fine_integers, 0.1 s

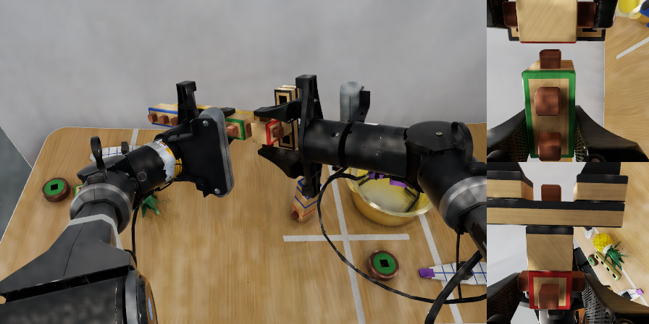R 313 11 252, 51 77 -38, -48 -11 -87, 54. L 360 69 219, 72 -62 -30, -47 -12 -87, 31. Camera -51 43 661, 60 0 -80, 0 -100 0
31279,1076,25248,-17584,8789,-1633,5365,36023,6942,21904,-13896,18851,-16762,3107

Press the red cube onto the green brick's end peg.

31648,1513,25045,-17572,8805,-1693,4076,36023,6944,21904,-13902,18849,-16764,1856
